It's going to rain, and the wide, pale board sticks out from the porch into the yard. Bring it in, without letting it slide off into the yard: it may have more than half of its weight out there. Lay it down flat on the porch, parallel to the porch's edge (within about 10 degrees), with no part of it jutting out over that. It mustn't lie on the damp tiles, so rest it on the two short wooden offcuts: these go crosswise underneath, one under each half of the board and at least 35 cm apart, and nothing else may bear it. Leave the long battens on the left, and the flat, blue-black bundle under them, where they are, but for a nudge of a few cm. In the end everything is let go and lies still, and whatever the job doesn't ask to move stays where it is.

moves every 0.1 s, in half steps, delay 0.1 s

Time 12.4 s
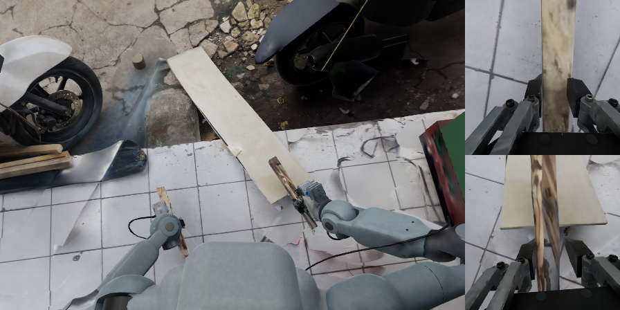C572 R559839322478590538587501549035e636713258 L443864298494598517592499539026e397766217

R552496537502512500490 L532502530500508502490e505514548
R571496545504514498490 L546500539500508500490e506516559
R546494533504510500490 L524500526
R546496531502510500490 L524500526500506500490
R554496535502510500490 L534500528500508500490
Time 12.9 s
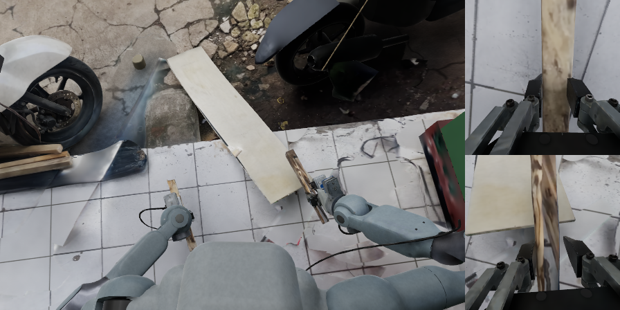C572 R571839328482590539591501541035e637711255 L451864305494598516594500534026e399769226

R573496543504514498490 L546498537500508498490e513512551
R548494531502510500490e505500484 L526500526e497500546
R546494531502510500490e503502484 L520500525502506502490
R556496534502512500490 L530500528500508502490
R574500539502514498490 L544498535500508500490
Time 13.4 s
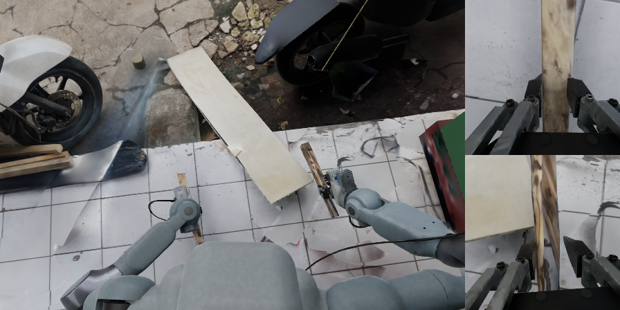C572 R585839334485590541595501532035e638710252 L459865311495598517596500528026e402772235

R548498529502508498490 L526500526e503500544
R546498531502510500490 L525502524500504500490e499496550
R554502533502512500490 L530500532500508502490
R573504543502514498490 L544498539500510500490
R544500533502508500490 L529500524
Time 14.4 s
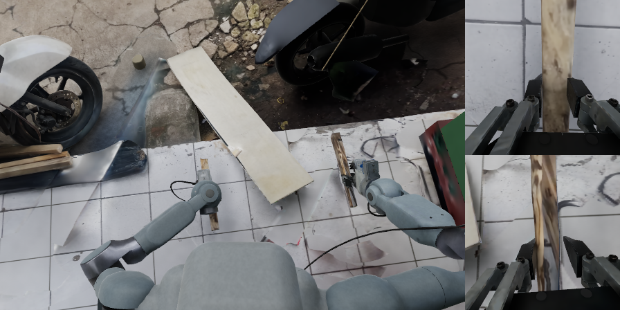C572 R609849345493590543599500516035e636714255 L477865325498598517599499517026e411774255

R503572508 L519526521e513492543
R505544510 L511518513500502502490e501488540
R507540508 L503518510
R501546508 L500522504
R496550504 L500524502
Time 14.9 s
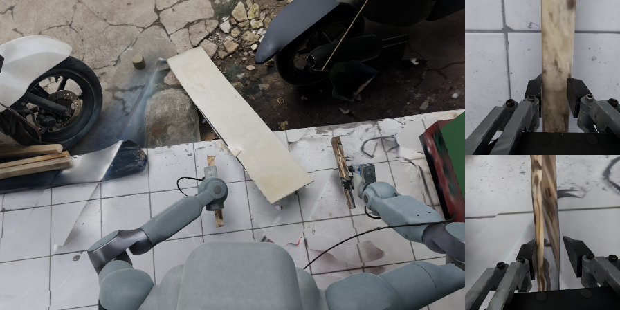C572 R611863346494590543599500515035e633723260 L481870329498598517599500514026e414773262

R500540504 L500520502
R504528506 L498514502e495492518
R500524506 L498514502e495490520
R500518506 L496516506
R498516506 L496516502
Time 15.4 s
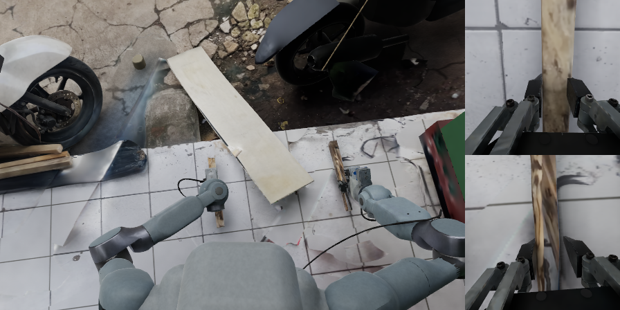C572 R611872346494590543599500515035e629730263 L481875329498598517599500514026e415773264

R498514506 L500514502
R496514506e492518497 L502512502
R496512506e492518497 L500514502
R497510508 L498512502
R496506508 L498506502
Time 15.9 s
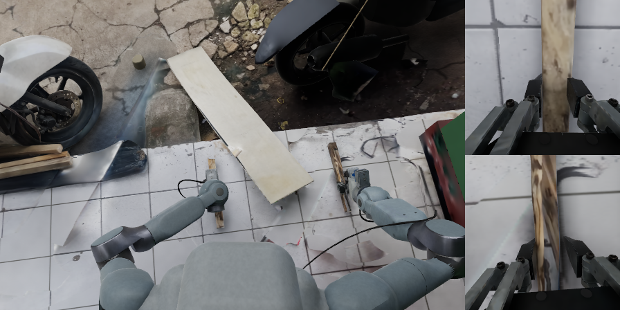C572 R612876346494590543599500515035e627733263 L481878329498598517599500514026e416773264

R496504506 Le495494510
R494502502 Le495494510
R494502502 L498500504
R494502500
R494502500
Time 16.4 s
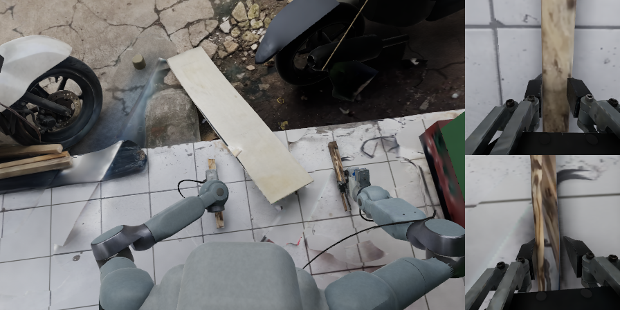C572 R612876347494590544599500515035e627733264 L481879329498598517599500514026e415772265

R494502500
R494502500
R494502500
R494502500
R494502500
R494502500500500502536 L500500500500502500540
R494502500500500502536 L500500500500502500540
R494502502500500500532 L500500500500500500540
R498498506502500500514 L500500498500500500521
R496498506 L500500498500500500507
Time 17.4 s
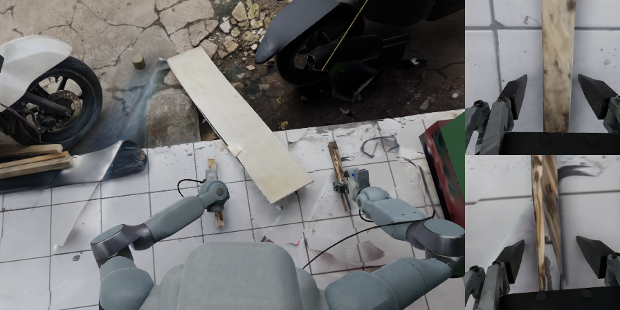C572 R611877346494590543599500515068e627734263 L481879329498598517599500514065e415772266

R498498504
hold
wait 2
R500480502 L500472500
R500462500 L500444500
R500438502 L504418502508510497500
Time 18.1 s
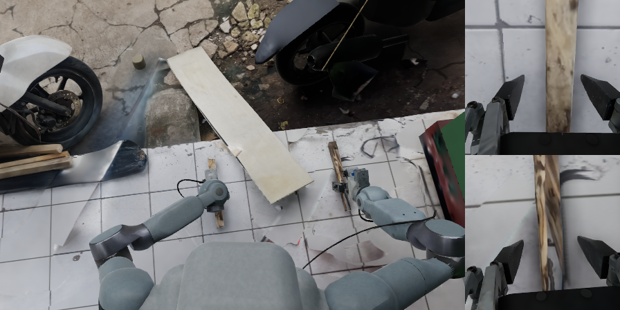C572 R611875346493590544599500515070e628732263 L480876329497598517599501514069e413771265

R496428502 L504410500516520497500
R480424507502498498500 L500432496522528497500
R467428508504494496500 L507456488522532495500
R468456504504494500500 L503482484512520499500
R463466508504492498500e507494486 L503484488512520499500
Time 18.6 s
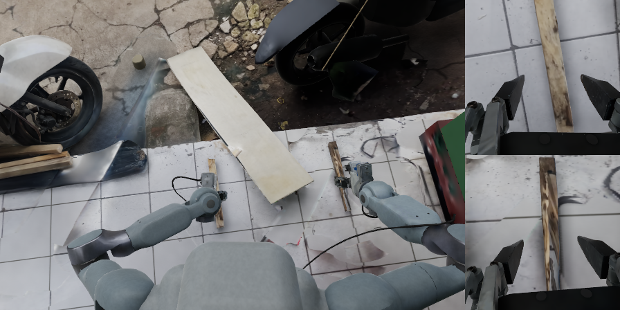C572 R608858348495589546599498516070e633723258 L478860329503595532600499496069e401765262

R453464511506490492500 L502480494520526497500
R457472509504494496500 L495488490512518499500
R451478507504492496500 L501488484512520499500e468474498
R449472513508488493500 L503480492520526497500e460466495
R451478509506490496500 L495488492512518499500
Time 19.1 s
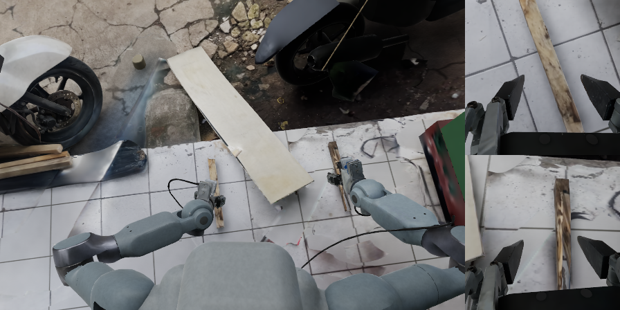C572 R600851351496587550597491523070e634722257 L478856328511589544597500477069e393760259

R449480507504490496495 L499486492512518499500
R445474511507488490495 L500478496520526497500
R449480509504490496500 L497488490512518499500
R445484507504490496500 L497490488512518499500
R449480511507490490500 L500480494520526497500
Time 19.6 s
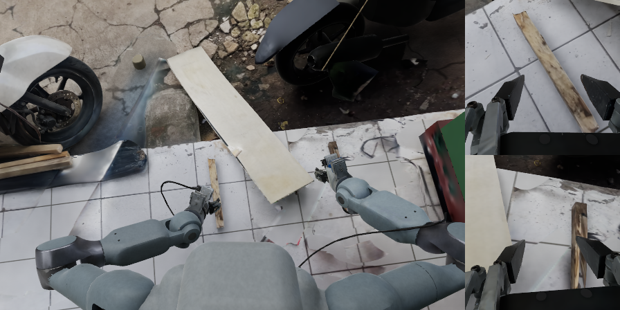C572 R588845354496584555594484530065e633723259 L477852327520582553592503460069e385753257

R447484507506490496500e494516504 L493492490512518501500
R448486505506490496500e492520503 L497490490512518501500
R445488507507490490500 L502478494520526497500
R445490507504490496500 L492490494512518499500
R443492506504490496500 L492490494512518501500
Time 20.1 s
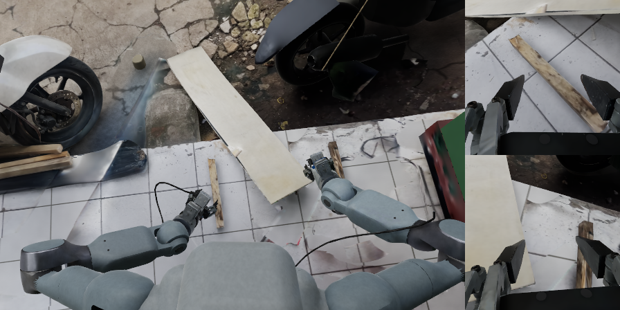C572 R575841357497580560590476537065e631726262 L476848325532573560582509444069e379746255

R447492511507490490500 L496478498520526499500
R446494505504490496500 L490490493512518501500
R448498503504490494500 L490492495512518501495
R443502506507490490500 L496482498520526497495e485480483
R446504503504490496500e481528513 L484494497514516501500e487484485
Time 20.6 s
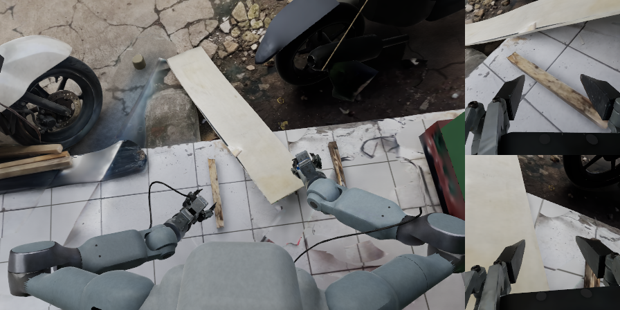C572 R563839360497577564585469542065e627731267 L477843324546564562570517431067e375740253

R452506501504490494495e479528511 L484496493512516501500
R448510505507490490495 L496482494520524499500
R448506503504492496500 L486494499514516501500
R454514499502494494500 L488494497512518501500
R450518503507492490500 L492482497520526499500
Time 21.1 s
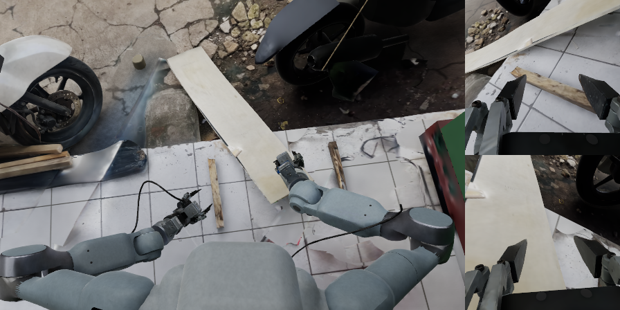C572 R550839362495573568580462546061e620738272 L475840323557555562558527423065e372736251

R450516499504490496500 L486492501514516501500
R458520497502492494500 L488494497512516501500
R450520505507492490500 L494482494520526499500
R450516499504492496500 L486492501514516501500
R458520497502492494500 L484496501514516501500
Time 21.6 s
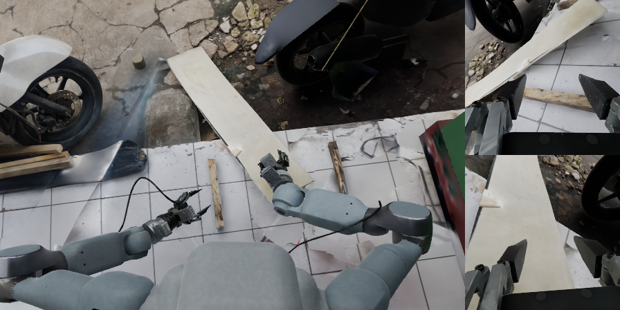C572 R536842364494570571574456550061e612744278 L474835321569545557543538418065e370732251

R452520505507492490500 L494484496520526499500
R452516499504492494500 L486494501514516503500
R458520497502492494500 L486492503514516503500
R452522505505492490500 L492482496520526499500
R452516501504492494500 L486492503514516501500
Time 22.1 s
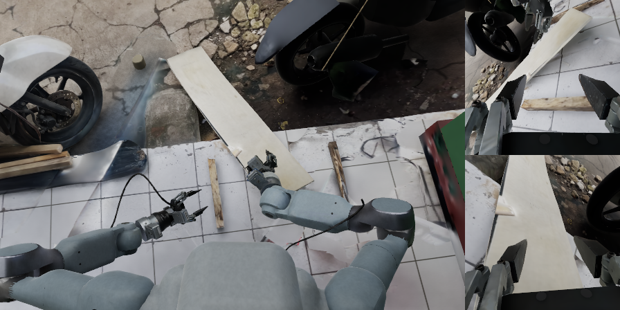C572 R525845365493567574569449552061e604749282 L474831319579536549528550418065e370731251

R458520499504492494500 L484494505514514501500e500504496
R454524505506492492500e452514525 L492482497520524499500
R454518499502492494500e458508523 L488492503514516501500
R462514502502494494500 L490494505512514501500
R465514508504494492500 L496486500516518499500
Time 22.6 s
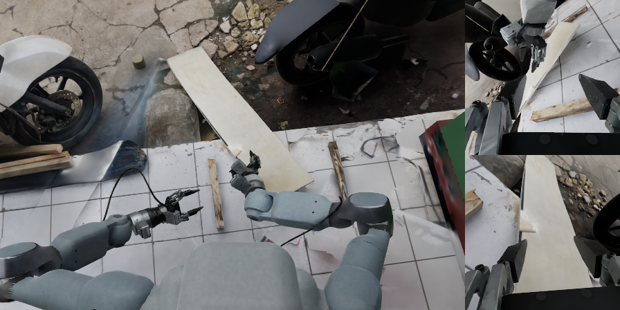C572 R512848366491564576563444554061e593753287 L471828318587530539515560422065e370731251

R452516501504492494500 L490486505516518499500
R480514499502496496500 L492494507508510501500
R488512499502496496500 L494496508508506501495
R482510501502496496500 L498494502508508501495
R476510498502496496500e473500514 L496494504508508501500
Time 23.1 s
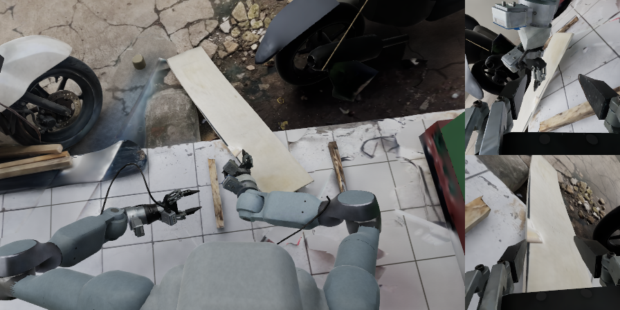C572 R504850367489562578558440555061e586755289 L471826317591526531506568427062e370731252

R482510499e477498515 L496494506508508501500
R488506501502498496500 L496494506506506500500
R488504501502498496500 L496496506506504500500
R488506499502496498500 L498496502504506500500
R488508499 L496498500504506500500e507476555
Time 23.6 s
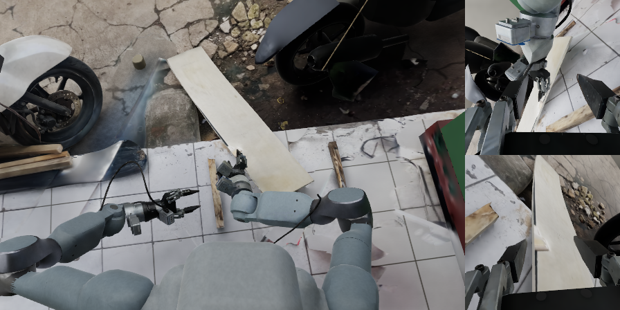C572 R499851368489560579556438555061e581756291 L470824317593524527502572430060e371731255

R492508499 L498498502504506500500
R494506498 L498504500
R500504496
R502504496
R500504496
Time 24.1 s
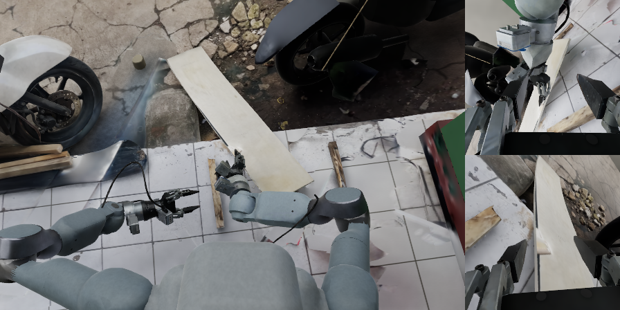C572 R498852368488560579555438555061e580756291 L470823317594523525500573432060e371728262

R500504496
R500502496
R500502498
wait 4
R504506498505496490500
R506512498509494485500
R506520494513492477494
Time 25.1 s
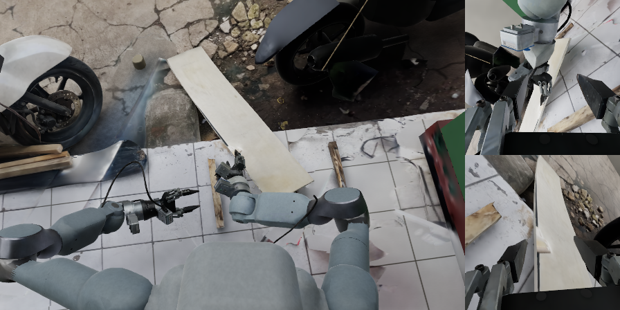C572 R498853367489559580552434555061e578757291 L470824317594523525500573432060e371728262

R508524493516492471494
R509528491516490469492
R510528493518490471495
R514528497518490471494
R512530495518490469500
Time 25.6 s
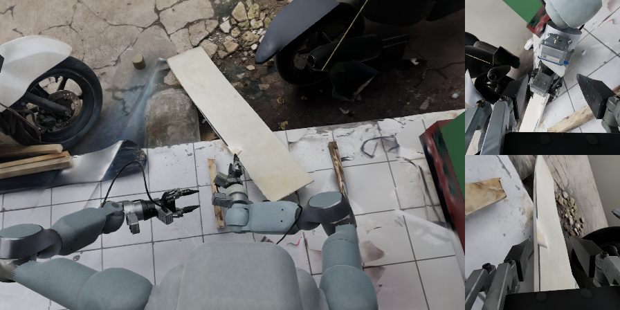C572 R500858366495548588530417547052e570762289 L470824317594523525500573432060e371728262

R512526495518490469494
R512526495518490469495
R522528505516492473494
R525526514513494479500
R527520516509496483500
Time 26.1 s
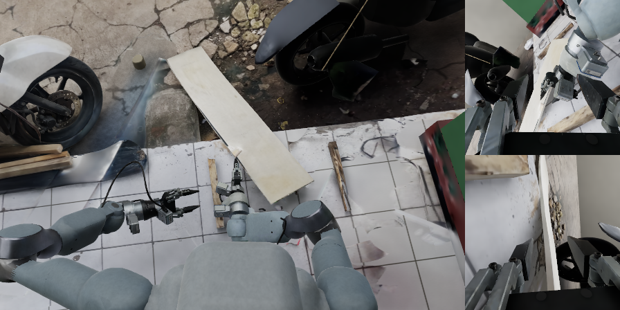C572 R502865365497536593505407536044e560767285 L470824317594523525500573432060e371728262

R521512515505498490500
R513506515
R511504515
R507504512
R507504512
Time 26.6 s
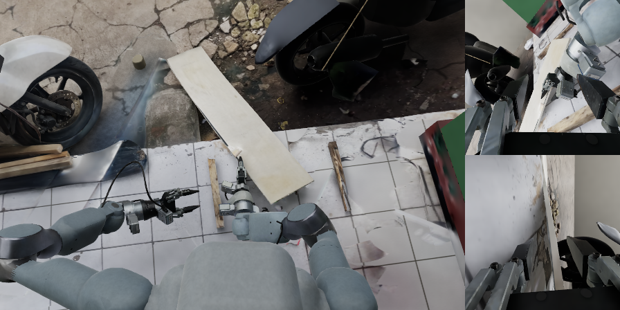C572 R507868368498533594499406533043e557768283 L470824317594523525500573432060e371728262

R507502510
R507502510
R506502506500500500460e504506492
R504500504500500500460e504506492
R506502500500502500468
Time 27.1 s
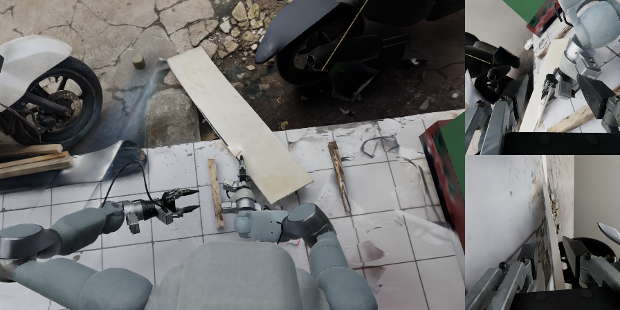C572 R508869370497533594498406533022e557769283 L470824317594523525500573432060e371728262

R504500500500502500488
R504504496498502500493
R504504496498502500493
R504504498498502500493
R504504498
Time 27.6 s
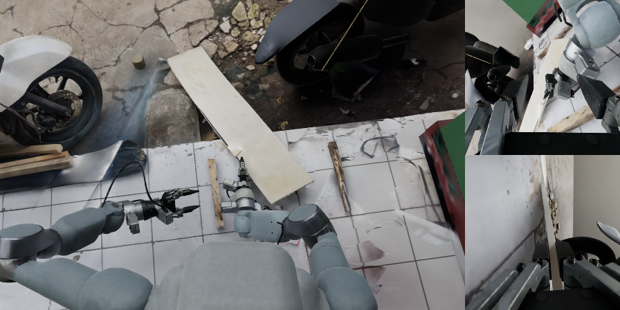C572 R508868370498533595499405532008e559769282 L470824317594523525500573432060e371728262

R504504498
R502504498
R502504498
R502504498
R502504498
R502504498
R502504498
R517498485500498500493
R532490474500496500493
R547484461500492500493
R547478453500492502493
R532484464500494502493
R526482464500492500493
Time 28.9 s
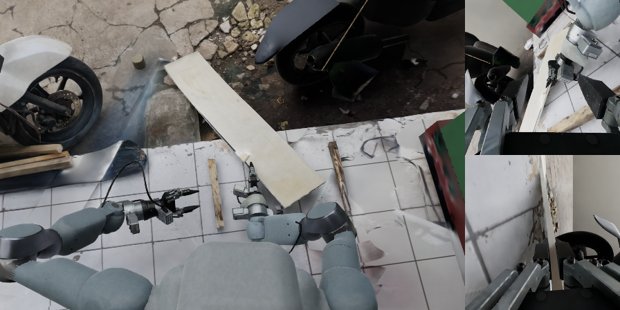C572 R518865363495532594498405532008e572766283 L470823317594523525500573432060e372728262

R535476458502490500493 Le503492516
R532480466502492500493 Le503492518
R532478470500492502494
R536472464502490502494
R532476470502492502494
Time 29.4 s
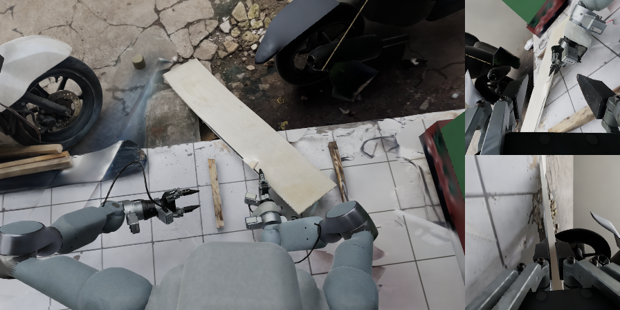C572 R527861354489533594497406533007e585761283 L470823317594523525500573432060e372727264

R532476474502492502494
R538470470502488504494
R536474474504490502494 Le503492516
R537472480502492502494 Le505492518
R540468476502488504494
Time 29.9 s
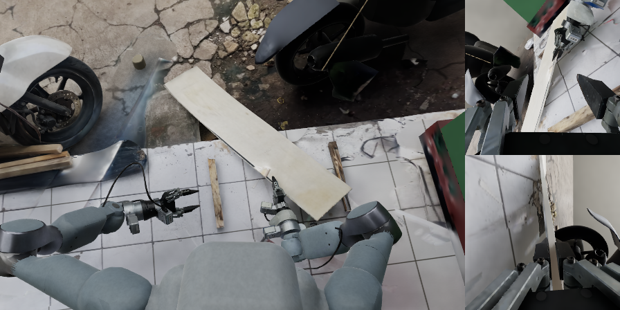C572 R538858346483533593496406533007e598755281 L470823317594523525500573432060e372726265

R535472482504490502494
R537472484502490504494
R541468481502486506494e555462481
R541472487502490502494e547468479
R543472489502492504494
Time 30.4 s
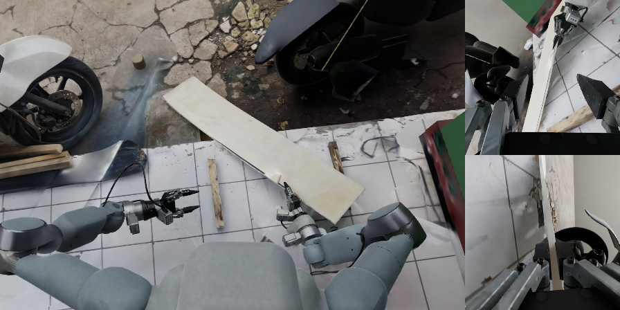C572 R550853339474535590495406534007e609747279 L470824317594523525500573432060e372726266

R543468485502486506494 Le505492518
R543474489502488504493 Le505492518
R543472493502490504493 L514504503
R547466489502486506494 L525506512
R543472491502488504493e536466476 L526504508
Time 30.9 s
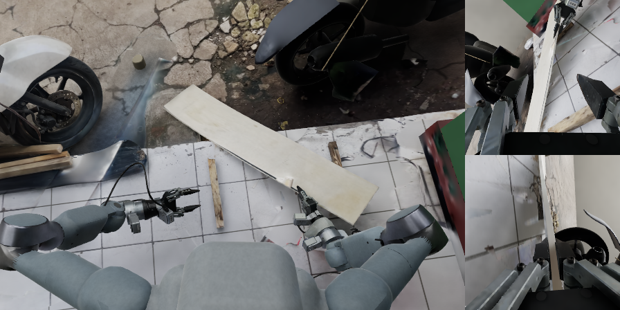C572 R561849334464536586495407536008e618738275 L471824318594523525500573432060e373725269

R544472497502488504493e536466474 L533508510
R550468495499486508494 L545512517
R546470497500488504494 L543506513
R548470499500488504494 L537508514
R550468495499482508494 L545512519
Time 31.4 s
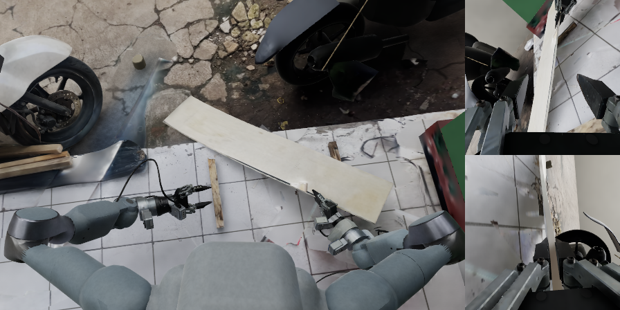C572 R574845329454537581495408539007e626730270 L481826321594523525500573432060e377729273

R548474499500486504494 L541508515e524510534
R550472503500486504494 L539508515e524508534
R554466499495482510494 L543514519
R552470501498486506494e517478481 L539508515
R550472507498486504494e513484483 L535506516
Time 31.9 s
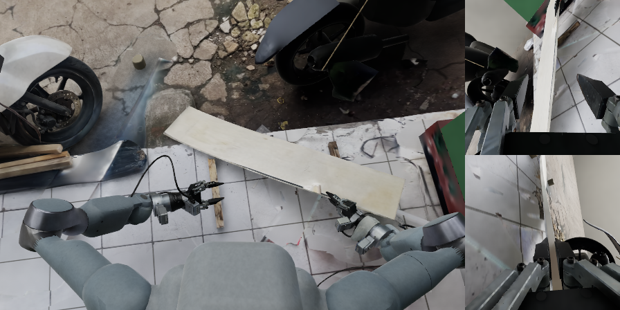C572 R586840326441538572495410543007e629723268 L492828325594523525501573431060e383733279

R546472505497484508494 L533510518
R552472505498484506494 L539506517
R534482506500492502494 L519506509
R524484508500494502494 L514506507
R522482503498492504494 L516508507
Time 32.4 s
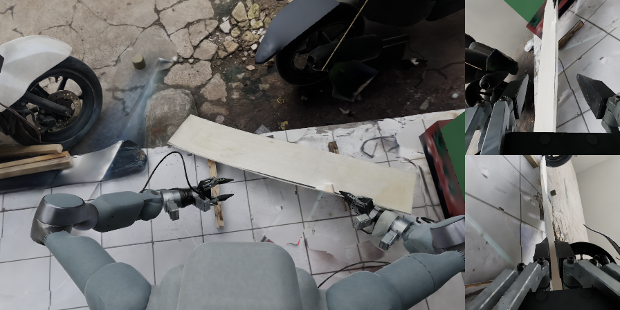C572 R596836326432538563494411546007e631721266 L500829329594523525501573432060e387736283

R524482506498490504494 L520506507
R520486505500492502494 L514506505
R514490503500494502494e503504492 L510506505
R510490501500494502494e503504490 L510506503
R514490503500494502494 L510506505
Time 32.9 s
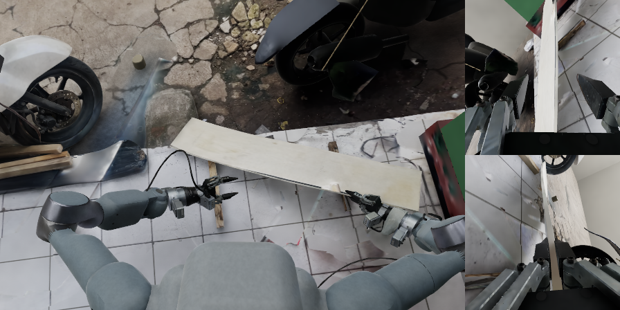C572 R600833326428537558493412548007e631721266 L504830330594523525501573432060e390738285

R516490503500494502494 L510506505
R512492503 L508504503
R504494502 L502504500
R498496502
R496496502
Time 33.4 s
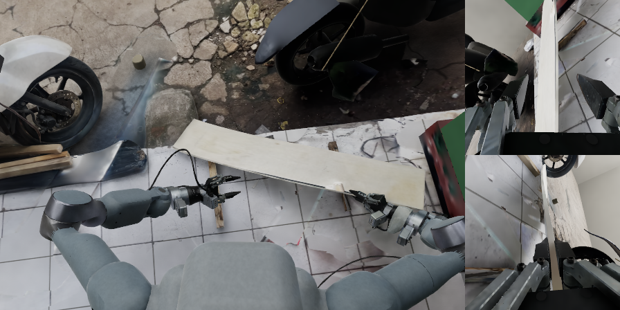C572 R603832326426537557492412548007e631722266 L506831331594523525501573432060e391739286

R498496502
R498496502
R498496502
R498498502
R498498502
hold
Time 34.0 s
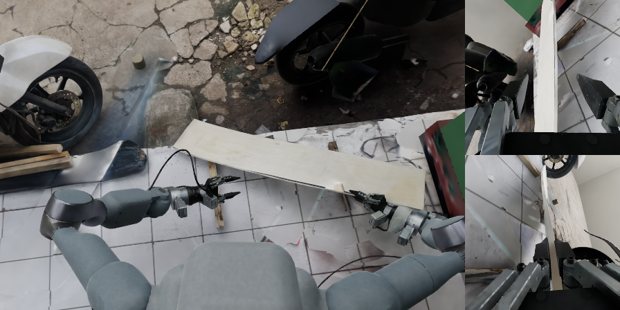C572 R603832325426537556492412548007e631722266 L506831331594523525500573432060e392739286

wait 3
L515514509504498500500
L529528518510496499500
L543542519514496497493
L541552523514496499493
L531546520510496501494
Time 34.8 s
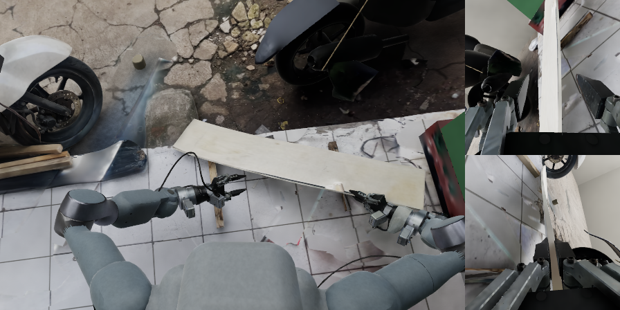C572 R603832325426537556492412548007e631722266 L512836335594520529503578438057e399745288

L531544524512496501494
L536550526514496499495
L535544520512496499500
L531544524510496501500
L530546530512496501500
